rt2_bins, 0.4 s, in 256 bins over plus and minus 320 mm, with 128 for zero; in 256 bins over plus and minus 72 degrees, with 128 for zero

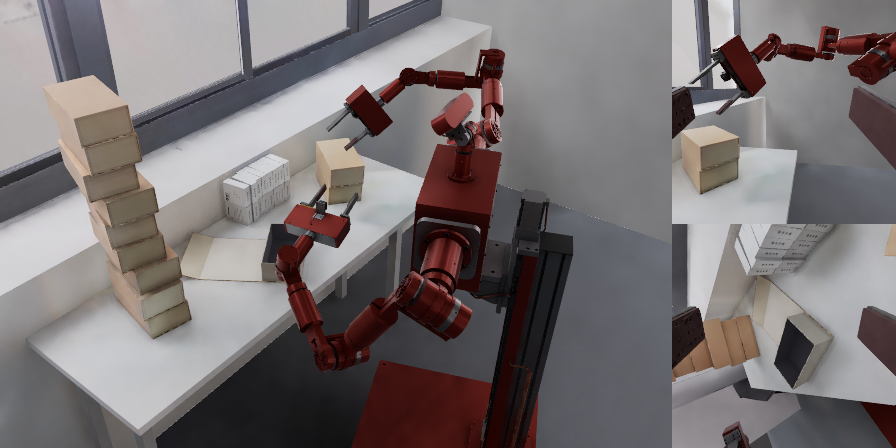R 496 -480 291, 65 46 -61, -50 -34 -79, 94. L 391 -115 307, -20 -95 26, -98 21 1, 94. Base. Head -12 41. Camera -49 1417 1293, 23 -79 -56, -96 -28 0

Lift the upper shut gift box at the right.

0 128 128 128 128 128 128 0 128 128 128 128 128 128 0 136 130 128 128 128
